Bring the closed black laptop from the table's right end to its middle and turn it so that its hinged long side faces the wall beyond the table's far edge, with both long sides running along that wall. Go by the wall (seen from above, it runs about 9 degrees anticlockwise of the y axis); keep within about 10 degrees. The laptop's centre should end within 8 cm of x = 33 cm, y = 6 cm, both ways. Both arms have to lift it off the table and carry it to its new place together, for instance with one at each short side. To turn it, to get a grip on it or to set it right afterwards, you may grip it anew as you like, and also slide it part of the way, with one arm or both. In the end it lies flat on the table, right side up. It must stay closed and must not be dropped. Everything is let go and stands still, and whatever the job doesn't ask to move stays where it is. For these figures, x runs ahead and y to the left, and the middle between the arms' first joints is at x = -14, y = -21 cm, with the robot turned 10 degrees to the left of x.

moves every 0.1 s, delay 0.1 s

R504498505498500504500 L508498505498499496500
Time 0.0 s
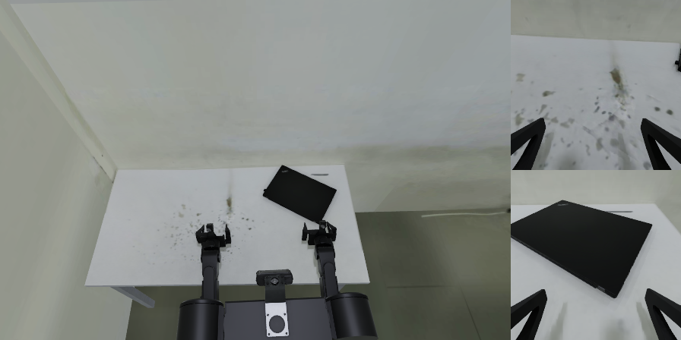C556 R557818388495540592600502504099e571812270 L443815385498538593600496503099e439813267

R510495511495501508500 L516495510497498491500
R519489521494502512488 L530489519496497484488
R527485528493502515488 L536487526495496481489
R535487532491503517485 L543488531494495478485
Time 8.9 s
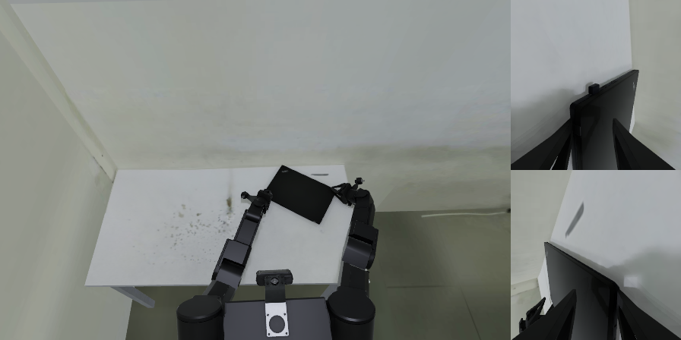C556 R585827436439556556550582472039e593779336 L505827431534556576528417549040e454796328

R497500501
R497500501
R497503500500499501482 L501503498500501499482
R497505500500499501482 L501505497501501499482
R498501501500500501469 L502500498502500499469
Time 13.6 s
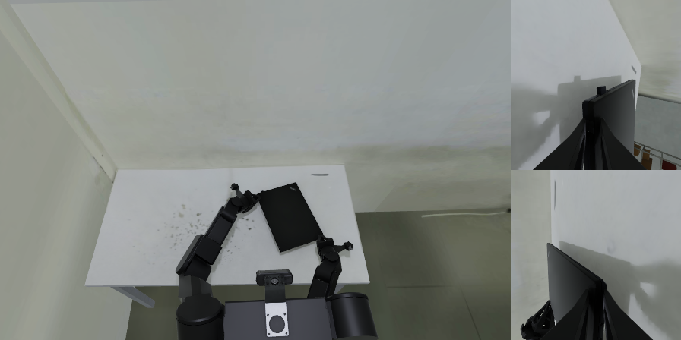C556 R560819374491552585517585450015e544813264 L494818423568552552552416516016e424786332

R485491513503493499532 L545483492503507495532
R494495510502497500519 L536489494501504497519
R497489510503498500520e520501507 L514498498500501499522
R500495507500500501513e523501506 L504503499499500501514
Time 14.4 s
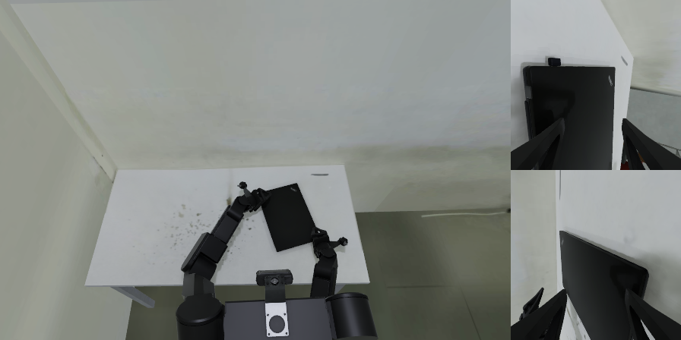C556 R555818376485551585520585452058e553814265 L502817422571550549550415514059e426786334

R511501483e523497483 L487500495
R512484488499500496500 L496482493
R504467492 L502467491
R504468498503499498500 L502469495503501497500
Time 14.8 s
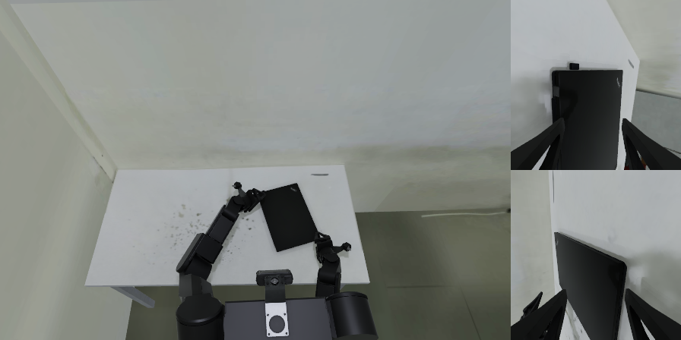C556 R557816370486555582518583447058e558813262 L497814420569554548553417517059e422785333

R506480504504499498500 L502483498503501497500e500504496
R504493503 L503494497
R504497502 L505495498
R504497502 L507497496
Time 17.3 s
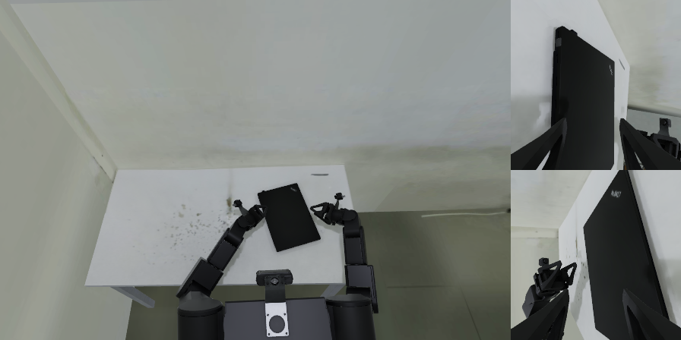C556 R553809402415541534545589505054e597796307 L499814401559544567548414515055e423800312

R504522527496482501500e508465555 L504504485502497499500
R504521520496487500500e508466545 L503503489502497500495e507509485
R507522514495490497500 L503503490501498500495e506508487
R504518504495495499500 L503501495
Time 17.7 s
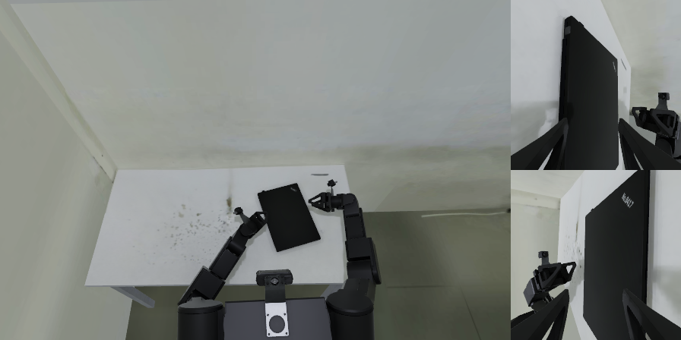C556 R554813411410541513542589517054e598786325 L500816397556543571547413515050e424804306

R499513502496500501500
R495509497 L499498501
R494507497 L500498501
R494506497 L500498501
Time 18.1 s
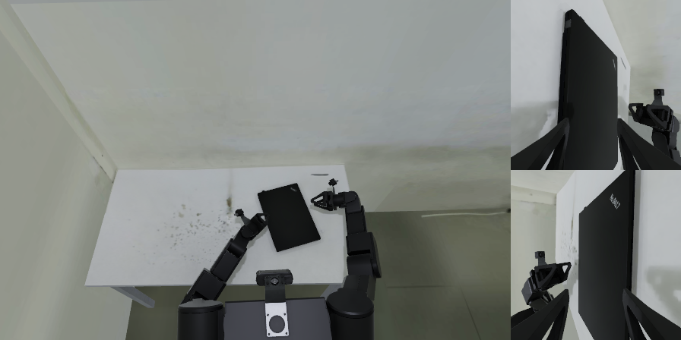C556 R555814413410541513543589514054e598783328 L501816396556542571547413515050e425804305

R494506497
R494506498
R494504499
R495503499
R498501499
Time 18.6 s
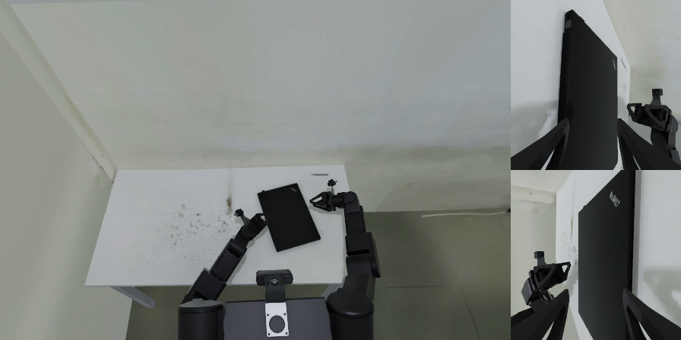C556 R554815412409541512542590514054e598783329 L500816396556543571547413515050e425804305

hold
hold
R500508497500502500500 L499507502500502500500
R499514496500503500500 L498513503500504500500
R499520494 L495524502
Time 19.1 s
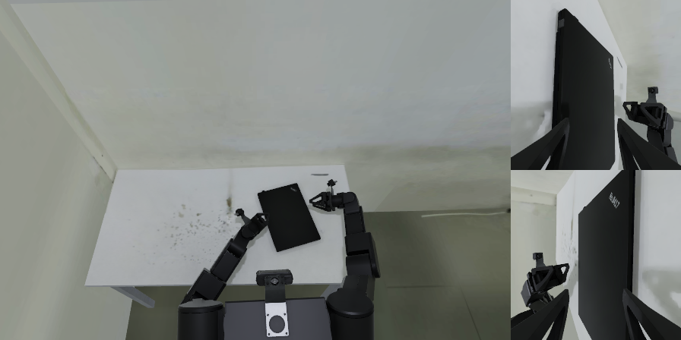C556 R554817412410540514542590513054e597784328 L502815396559539570546412511050e425804305

R499519497e504495502 L492528502497499502500
R499515499e505492505 L494525500497499502500
R503513498498500496500 L497521500497500502500
R506501504 L500517499
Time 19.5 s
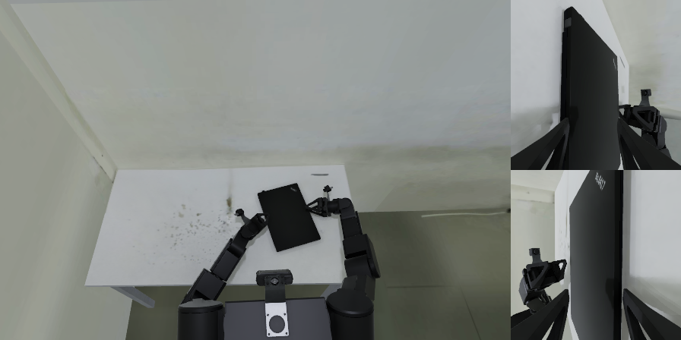C556 R550824410409539513541591512054e597784328 L501820398559540571546412511050e425804305

R505499503 L501515499
R502499501 L503511500
R500499501e508492502 L506510500
R500500500e509490503 L507509499
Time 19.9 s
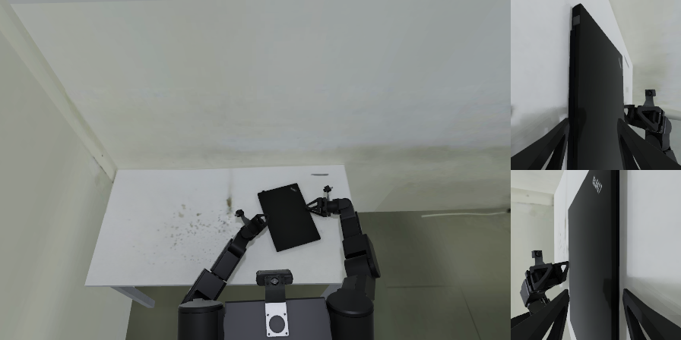C556 R549824410409538515540591511054e597784328 L501822398558541570547412513050e425804305

R505501498500499497500 L506509498
R507498500 L502509499
R507498501 L501508499
R507498501 L501508499
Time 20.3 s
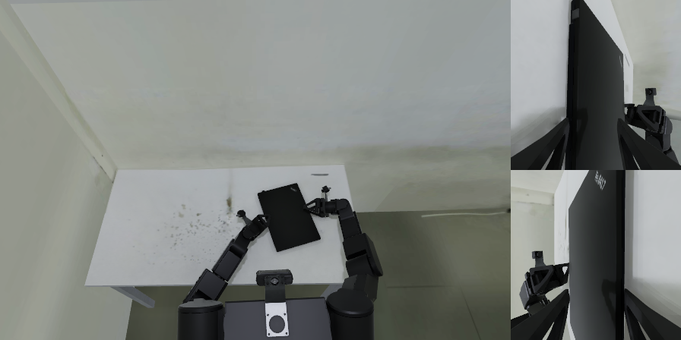C556 R548825410409539514541591512053e598782329 L503823398558541570547412513050e426805305

R507498501 L502507499
R507499501 L501507499
R508499501 L501505500
R506498501 L500503500
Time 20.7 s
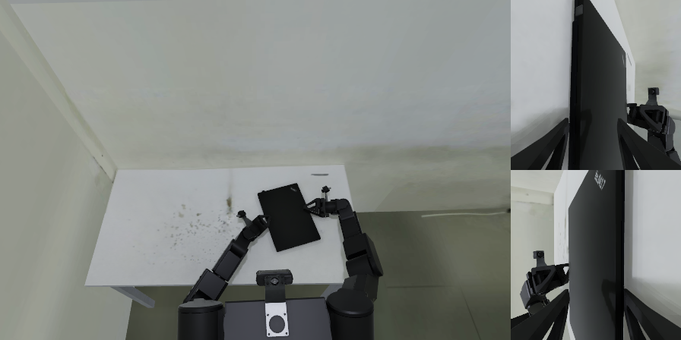C556 R549825410409540514541590512053e598782329 L503825397558542569547413514050e426805305

R504498501
R501498501
R499499501
R498499501
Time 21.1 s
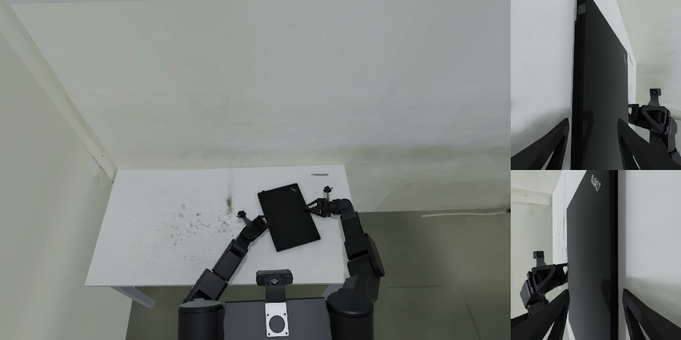C556 R550824410410540514542590512053e599782329 L503825397558543569547413514050e427805305

R498498501
R498498501
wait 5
L503500501
R499501500 L505500501
R496501500 L505500501
R494501499 L504500501
R495501498e504496501 L501501501
R492502496e504496501 L503500500
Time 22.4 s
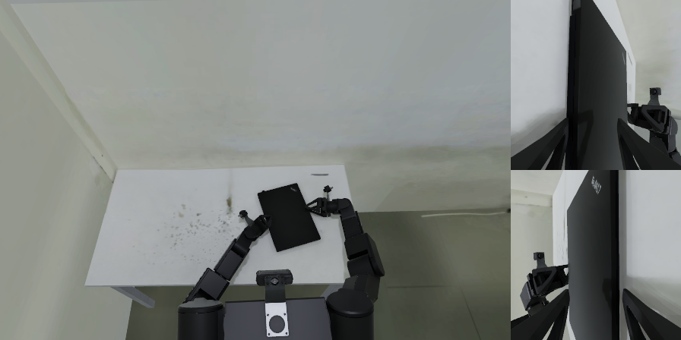C556 R548824410409539515541591511053e599782329 L505825398559542569547413514050e428805306

R493503494500498498500 L503500500
R498501497 L503500500
R497502497 L504499500501501499500
R496503497500498500500 L504498499
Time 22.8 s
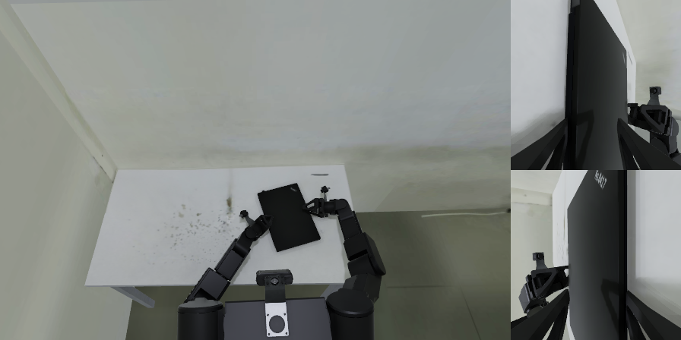C556 R547825410410541515542590511053e600781329 L505825398558542569547413514050e428805306

R496503497 L504499499
R498502498 L504499499
R499501498 L504499499
R499501498 L504498499
R498502498 L504499499
R499502498 L504499499
R499502498 L504499499
R499502498 L504499499
R499502498 L504498499
R492497499501499501492 L510490499502502498500
R484492501502497502492 L516482498503503496500
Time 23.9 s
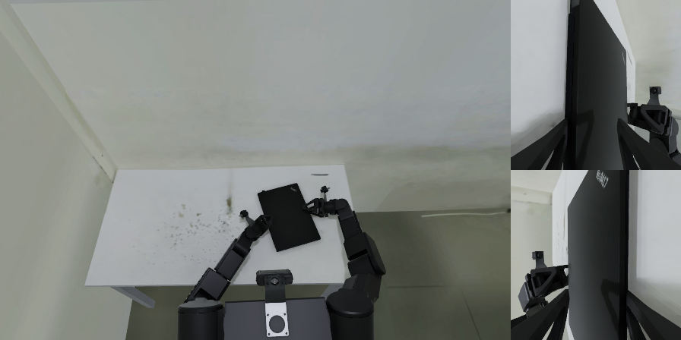C556 R547825410410541514543590512051e600781329 L505825398559542569547413513050e428805306

R484486502503497503475 L515475498504503495476
R484479504505497504478 L513469497505503495476
R482475502505496504462 L512463495507503494461
R477472500505496505474 L510458493507504494474
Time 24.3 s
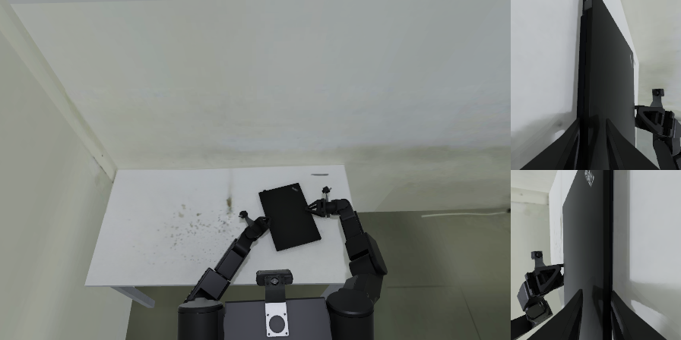C556 R550825409411543514544589510015e602780328 L504826397557544569548414515016e428805306

R472468496506496505485e506498496 L510455490507504494485
R472468493506496505485e509498493 L509455488506504494485
R475474494506495503485 L512461489506504494485
R476480498506496504490 L513466493506504494490
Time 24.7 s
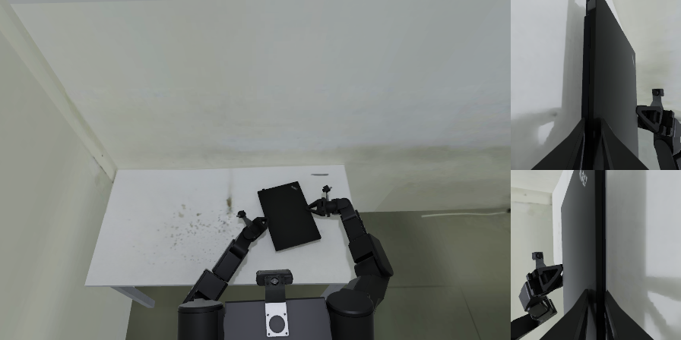C556 R548819407410542514544589511015e605779327 L503820395557543570548413514016e426805304

R477485499505496504490 L513471496505504494490
R477486499504496504490 L514472496505504494490
R477486499504496504490 L514471496505504494490
R478486499504496504490 L514472496505504494490
R478486499504496504490 L514472496505503494490
R478485500504496504490 L514472496505503494490
R477483495504498505490 L513469496505506494490
R476480491504501505490 L512467496506509494490
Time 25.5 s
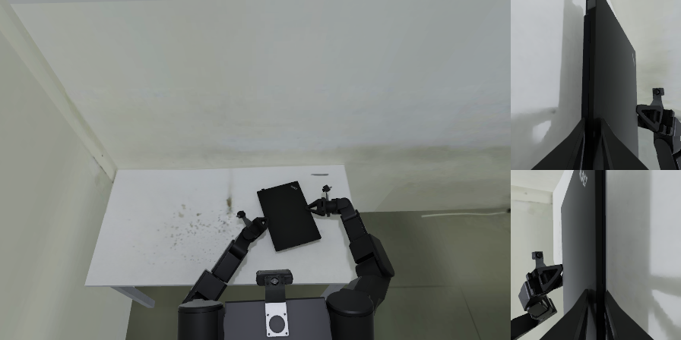C556 R548819407411543514544589510015e607779324 L502820395558544569548413514016e424804304

R475475485505503506490 L510464497506512495490
R475471483505504506490 L510460499507514495490
R476467479506506506490 L512456500508517495490
R475466476505507506490 L512458500508519495490
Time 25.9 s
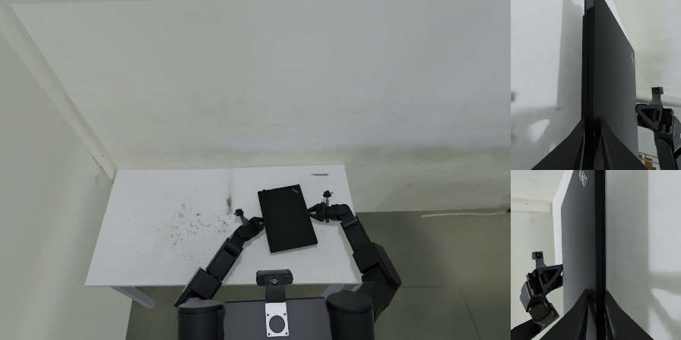C556 R546817401413542525544590503015e612781315 L499818394567544560550413508016e419801307

R473468471505508506490 L512462499507520495490
R472470468505509506490 L511465498506521495490
R470471465505509506490 L512467497506522496490
R469471465504509506490 L513469498507522496490
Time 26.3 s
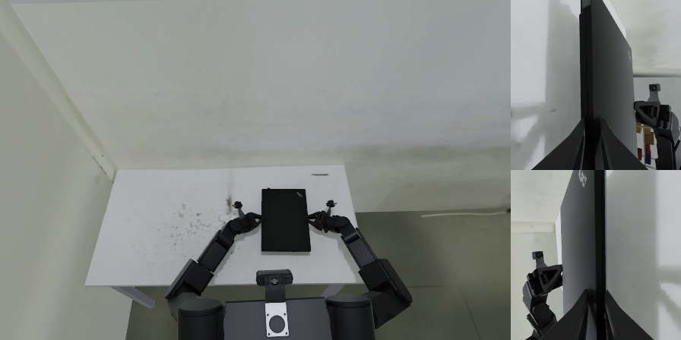C556 R544815390420542543543590493015e617783301 L497815394580543542550413494016e412794313

R469473465504510506490 L514473498506522496490
R468474464505511506490e488521462 L515477498506522496490
R466478465505511507490e482525462 L515482497505522496490
R462480467505511509490 L513485499504521496490
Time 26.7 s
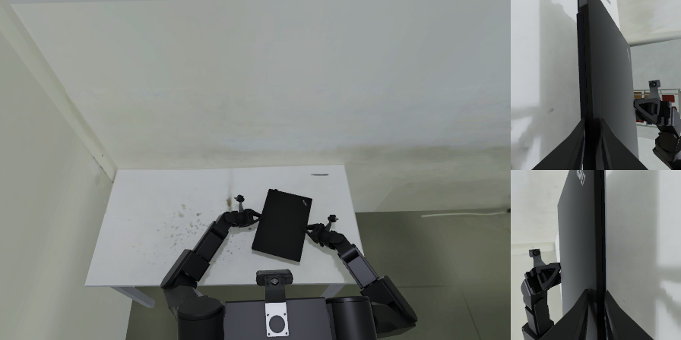C556 R541815378432543560541589482015e616788287 L497814394588543519546414479016e410788321

R463482471504510508490 L515489499504520496490e517493522
R466482474505511507490 L519491500504519495490e523495522
R470484478506511507490 L523494501503517495490
R470485480506510508490 L522495500503516495490
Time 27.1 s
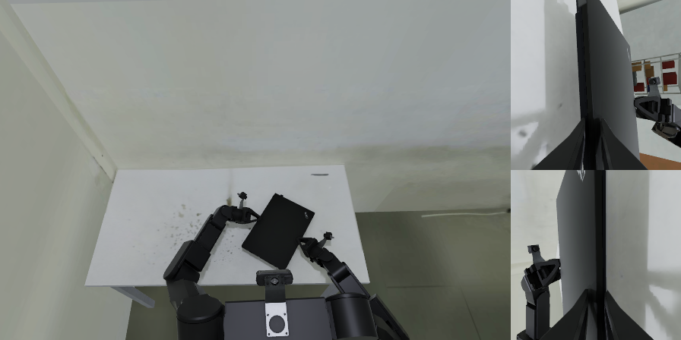C556 R534819367445543572535590473015e608795274 L495818394590543496540415466015e414785328

R471485484505509508490 L521497499502514495490
R472485486505507508490 L520499499502512495490
R475483490506505507490 L521497499502510496490
R478481494506504506490e475512486 L521495499501508496490
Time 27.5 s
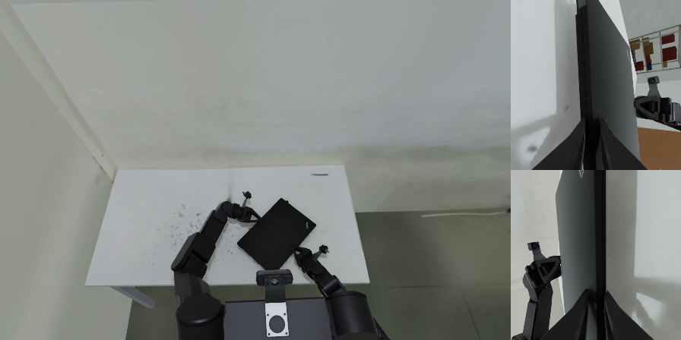C556 R529824360454542578529590468015e600801265 L496823394588543482534415460015e420782335

R481479500506502506515e480510494 L520492497501505495516
R483478505506501506515 L520491496501503495516e507494508
R488476508506500505531 L522488493502503495531e503494507
R491477511506500504518 L516488492503504498518
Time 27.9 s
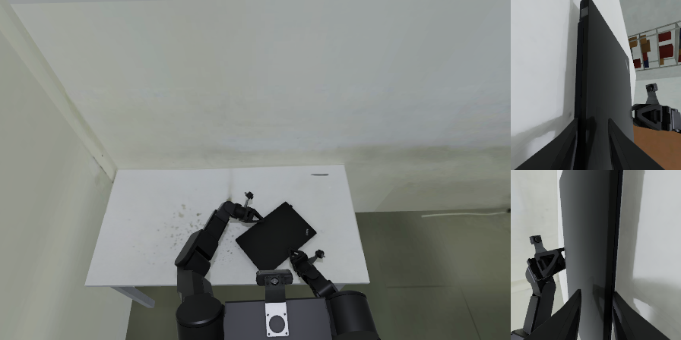C556 R526825359454542578527591467039e596802262 L499825394589542481532414460040e423781337

R494480511505501503520 L509487493502502497520
R496483511504501501512 L503488495501501497512
R501488506503501501505 L497492499501500498505
R506494499502502500500 L492496503500499499500
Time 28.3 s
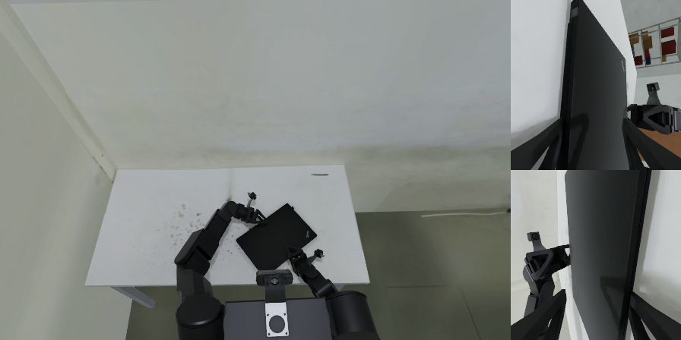C556 R525824359454542578527590467060e596802262 L500824393588543480532414460061e423780338

R511495494 L489497506e493492504
R513495489501501500500 L486497509e494489507
R516493487 L484495514
R518494489 L482495516
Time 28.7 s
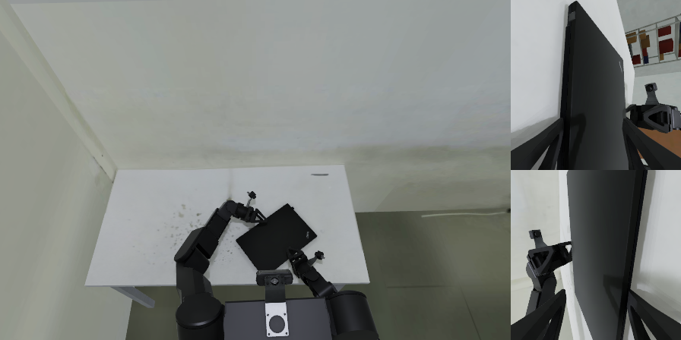C556 R526822356453541578526591468060e597801260 L499821395589541480530414458061e423778340

R514497493 L486500509499497501500
R510500497 L492501504498497500500
R509500499 L494500501
R509500499 L495500501
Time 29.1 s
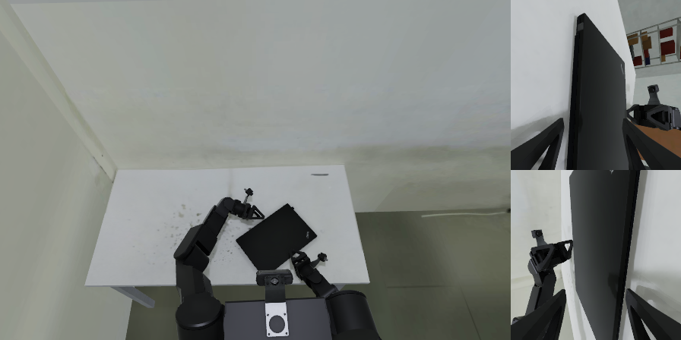C556 R527821354453540578526591469060e599800258 L497821397589542480532414459061e423776341

R509501499 L495500501
R506501499 L495500501
R503501500 L494501500
L494501500
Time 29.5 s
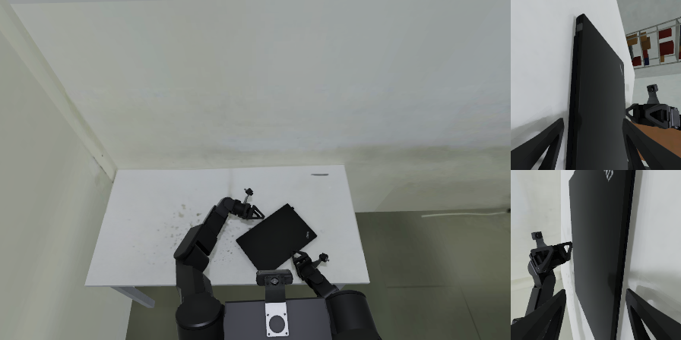C556 R529821354454541579526591468060e599799257 L496821397589542481531414460061e422776341

L496500501
hold
hold
hold
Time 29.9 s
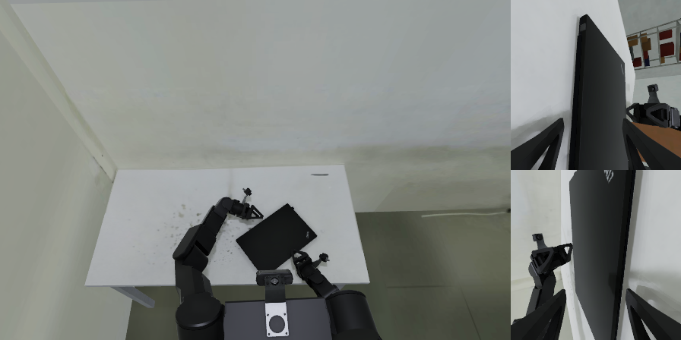C556 R529821354454541579526591468060e601798257 L495821398589542481532414460061e420776340

R502495499501496499500 L499495501500495500500
R503490497501492499500 L498490502500490500500
R507484504502487498500 L493484492501487499500
R508480512504483498500 L493484483500484499500
R513477531507480497500 L492483465500482499500
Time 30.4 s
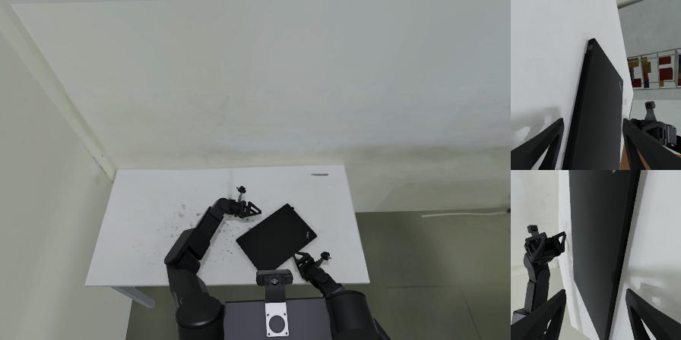C556 R530818352440541568532591474060e608794263 L491817400591542504541413473061e410778331

R516479543507478496500 L492480456501479498500
R521488557506478495500 L491480439502478497500
R520495563505477495500 L491483430501477497500
R520503567504477495500 L492486424500477496500
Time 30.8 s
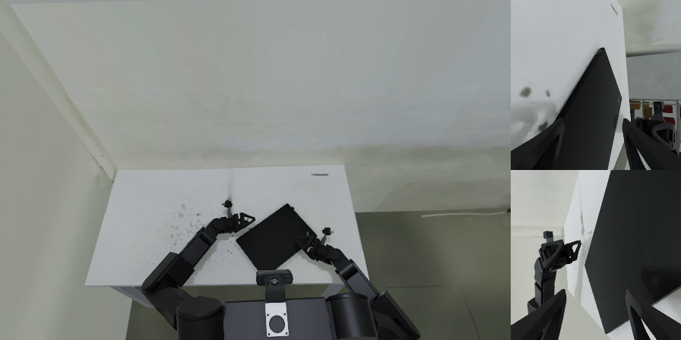C556 R534809370418537545540592497060e617786285 L483814384581542541549413494061e394783307

R520508568503477495500e489493573 L494486425500476495500e485518421
R519514562502479494500e481494569 L495490434499477496500e498521425
R512515558501481496500 L497493444500477496500
R502517539500482497500 L501494464500479496500
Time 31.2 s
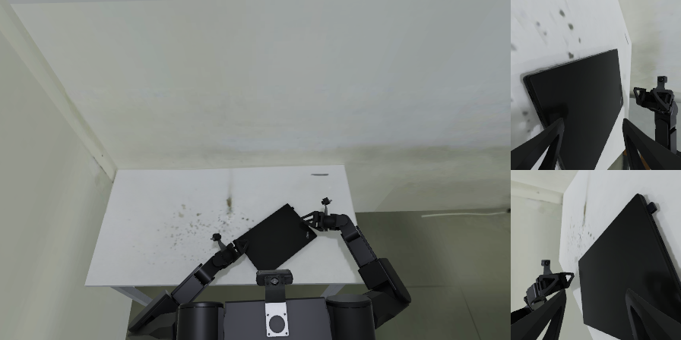C556 R541809391409539514542589520060e614782310 L476815359559543569546413515061e391789279

R502516531500485497500 L507494475500481495500
R501515516500487497500 L507495487501484496500
R497511513499491498500 L508498491499489496500
R494507506499494498500e493491519 L505497498501494498500
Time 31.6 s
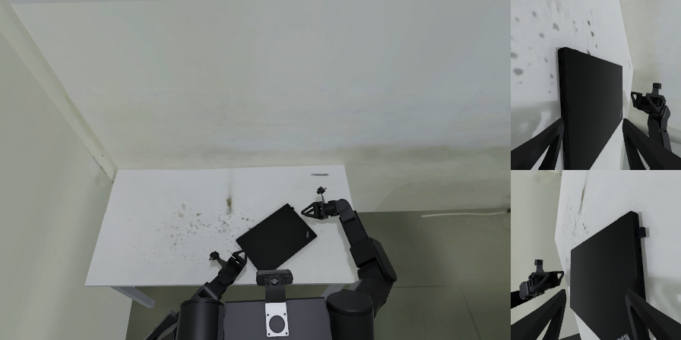C556 R543814398409542497539587529060e607779324 L476816353542543580538412527061e396795267

R493502506e497492512 L505495500502498498500
R495499503 L504496499
R496498504 L504497499
R496498504 L504497498
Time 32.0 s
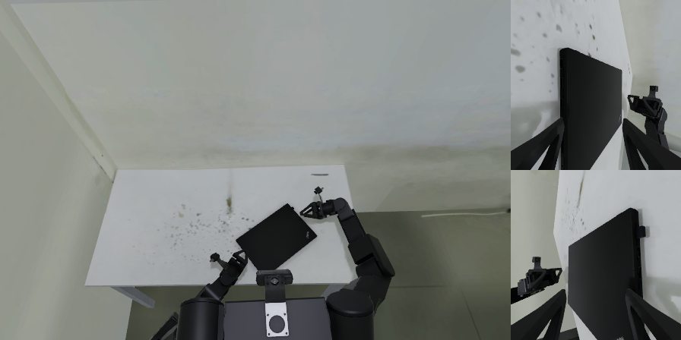C556 R542815398409542496539588528060e606778327 L476816353541542581537411527061e398796265

R495498504 L504497498
R497498503 L504497498
R498499501 L502498500
hold
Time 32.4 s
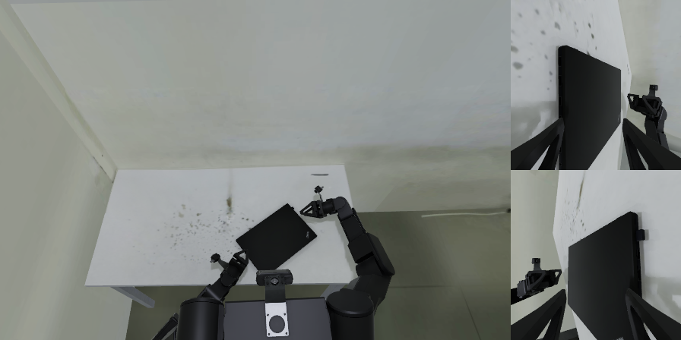C556 R542814399410542496540587529060e605778327 L477815353541541581536411526061e399797265

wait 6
R503507500 L504507499
R507514500 L508513499
R507519500 L507521498
R504519500e498496506 L503527497497501501500
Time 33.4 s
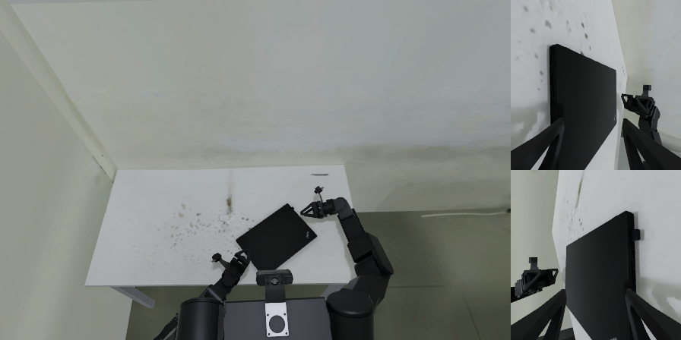C556 R543818399410542496539587530060e604778328 L480815353542538583535409524061e401798265

R500515499e500494507 L500524498497500502500
R501511498 L501521499497500502500
R502505499 L504514500
R500503498 L504512500
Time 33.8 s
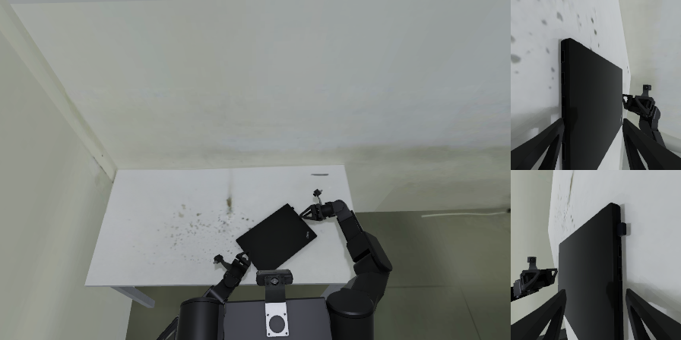C556 R542822399410543495540587530060e603777330 L480820354541539582535410525061e402799264

R498502496 L504509502
R496503494e505495500 L505508503
R497503494e506494501 L504507503
R501503493 L504506503
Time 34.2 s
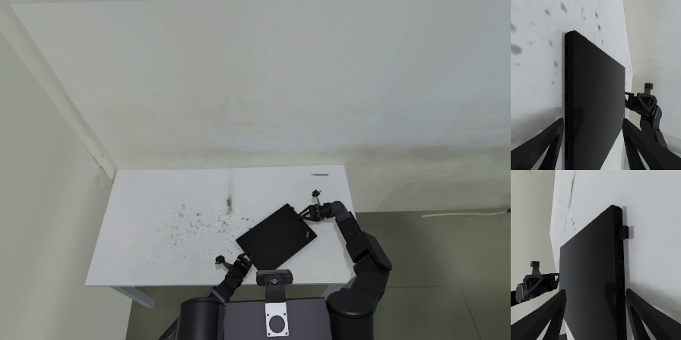C556 R539824397409542494539587529060e603777330 L482822353542540582535410526061e403800265

R506498499 L502505504
R507498499 L501504504
R507499499 L500504503
R507498499 L500504503
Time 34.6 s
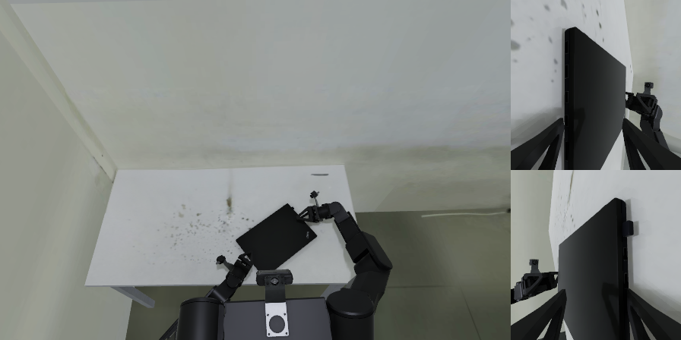C556 R539824397410542494539587529060e603776331 L482822353542540582535410526061e404800265

R507498499 L500504503
R506499499 L500503502
R503501499 L500502501
hold
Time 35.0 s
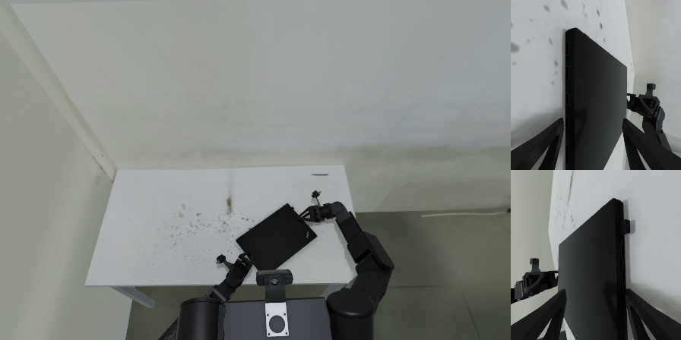C556 R540823397410543495540587529060e604776330 L482823354542540581536410526061e404800266

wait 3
L500501500
R500502500 L501502501
R499502499 L502502501
R497501498 L504500502
R496501496 L505500503
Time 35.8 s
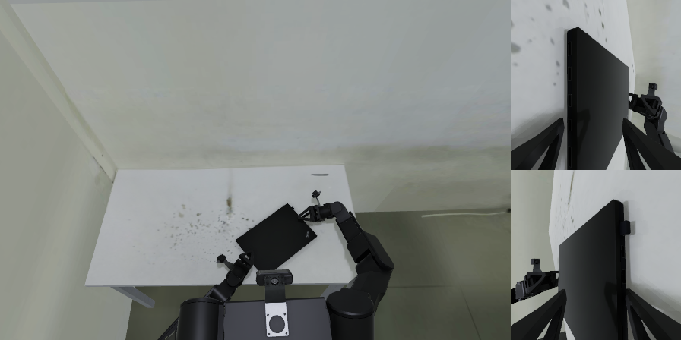C556 R540823398410542496539587529060e605775330 L482824355542541581536411527060e404800266

R495502494 L505499503
R495504493e503497500 L504499503
R492504492e502497501 L505499502
R492504493500497500500 L504498501
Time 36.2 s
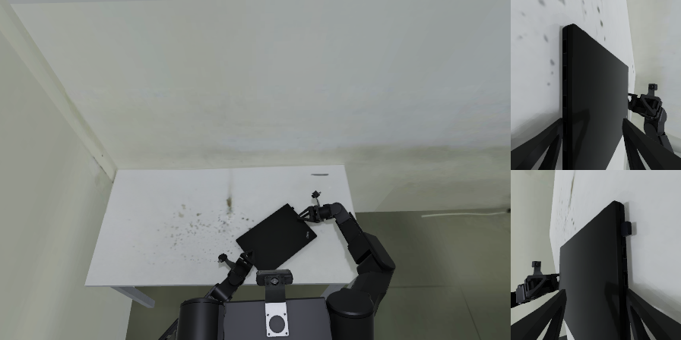C556 R539824396409542497540587528059e605775330 L484824356542541581536411527060e405801267

R492501496501497501500 L503498500
R493501497 L503498500
R495501498 L503498500
R495501498 L503498500
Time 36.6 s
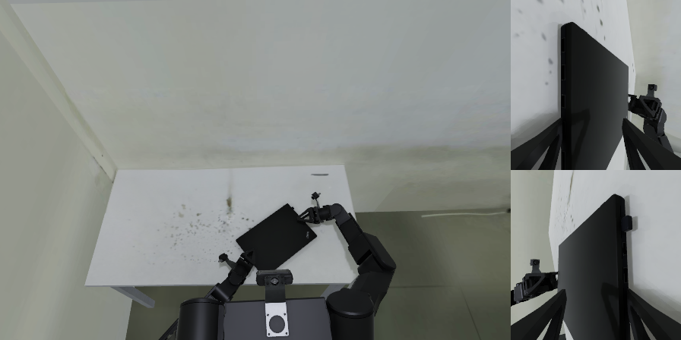C556 R539824396409542497539587529060e605775330 L484824356541541581536411527060e406801268

R495501498 L503498500
R495501498 L503498500
R495501498 L503498500
R495501498 L503498500
R495501499 L503498500
R489497497500497501500 L506491501502501497500
R483493496501496502500 L509484502504501495500
R483488498502496503478 L506478502504501495478
R483483500503495503478 L504474502505501495478
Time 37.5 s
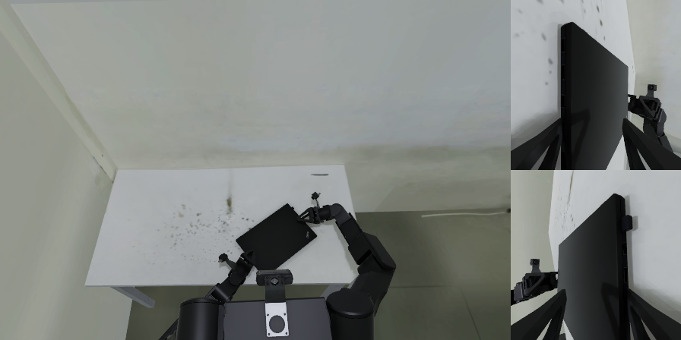C556 R540824396410543497540587528051e606775330 L484825355541542581537411528051e405801267

R481481502503495504467 L502469503506502494468
R477479506504495504479 L501465505507502493479
R476479505504495505489 L503463506507501493489
R472476505504496505482 L504458506507501493482
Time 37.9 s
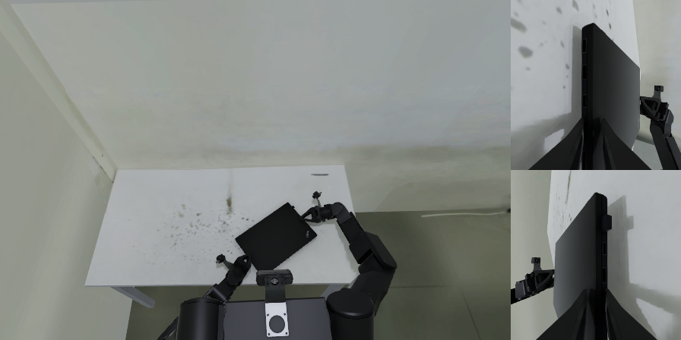C556 R541823397410544495541587529018e606774331 L481825355541543580538412529018e403800267

R469473506503496505481 L501456507507502493482
R470473505505495505485 L503457507508502493485
R474476505505495505485 L506461506508501494485
R477481503504496505485 L509465505508501494485
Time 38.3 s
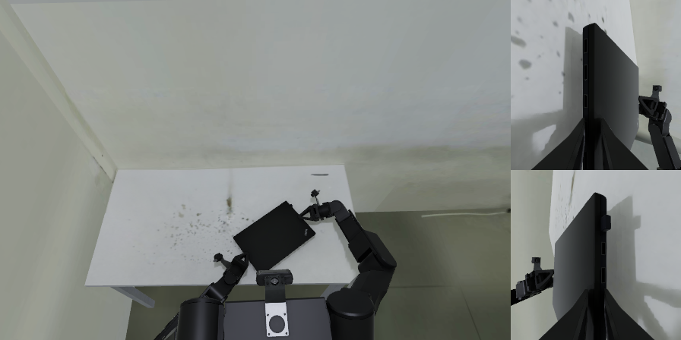C556 R539821398410543495540587528016e606773331 L479823355541544580537412529016e402799267

R478482502504496505490 L509466505508502494490
R478482502504496504490 L509467505507502494490
R478482503504496505490 L509467505507502494490
R478482502504496505490 L509467506508502494490
R478482503504496505490 L509467505508502494490
R473479503504498505490 L503465509507503494490
R469476504504500505490 L498463513507505494490
R464472502505501505490 L489458520508507495490
